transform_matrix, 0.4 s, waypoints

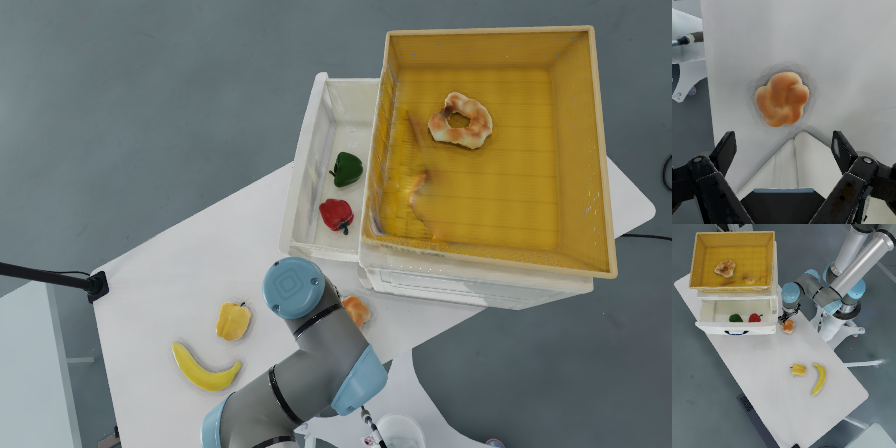R 407 129 163, -1 0 -100, 84 55 -1, 88. Camera 349 -4 890, 31 18 -93, 5 -98 -17
matrix: -0.546 0.838 -0.006 0.407 0.838 0.546 -0.001 0.129 0.002 -0.005 -1.000 0.163; gripper: 0.088

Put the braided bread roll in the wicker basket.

matrix: -0.548 0.837 -0.006 0.405 0.837 0.548 -0.001 0.114 0.002 -0.006 -1.000 0.015
